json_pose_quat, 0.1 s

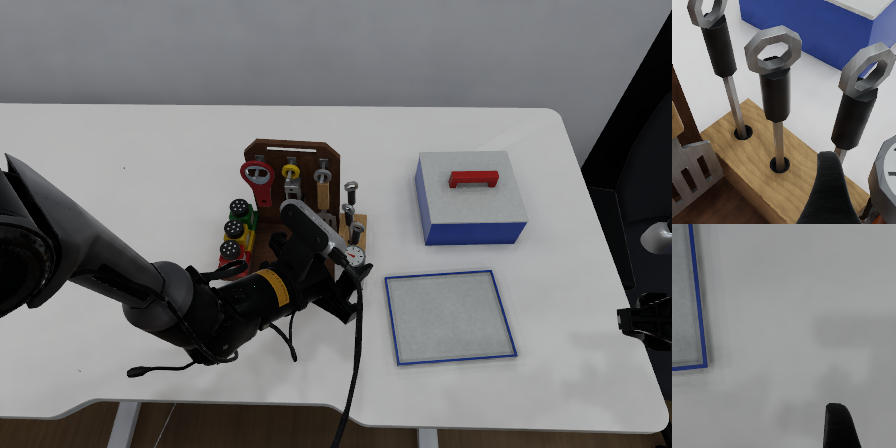R 206 -353 158, 33 0 -94, -1 -100 0, 36. L 309 -20 110, 62 -63 -47, -72 -69 -1, 49. Camera 9 -10 634, 56 1 -83, 2 -100 0
{"right": {"position": [0.206, -0.353, 0.158], "rotation": [0.000, 0.985, -0.006, 0.170], "gripper": 0.036}, "left": {"position": [0.309, -0.020, 0.110], "rotation": [0.197, 0.788, -0.338, 0.475], "gripper": 0.049}}

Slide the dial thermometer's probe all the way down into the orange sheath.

{"right": {"position": [0.206, -0.353, 0.157], "rotation": [0.000, 0.986, -0.006, 0.169], "gripper": 0.037}, "left": {"position": [0.301, -0.014, 0.113], "rotation": [0.195, 0.788, -0.343, 0.473]}}
